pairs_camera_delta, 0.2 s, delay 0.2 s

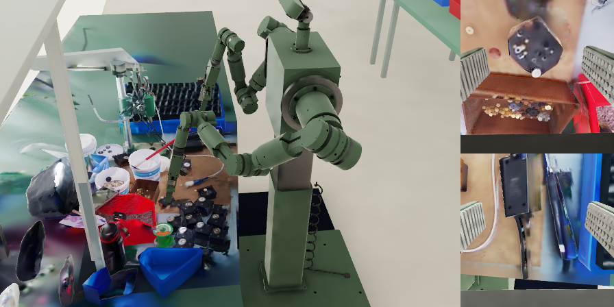R -129 -209 2228, -31 80 52, -9 -57 82, 85. L -239 156 1958, -24 80 55, 1 57 -82, 81. Base. Head 0 55. Camera 1288, 0 -83 -56

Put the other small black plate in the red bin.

R: position x=+0 y=+0 z=+0 | L: position x=-4 y=+29 z=+19 rotation rx=-0.1 ry=-0.2 rz=+0.0 grip=+3 | base forward=+0 left=+0 turn_left=+0.0
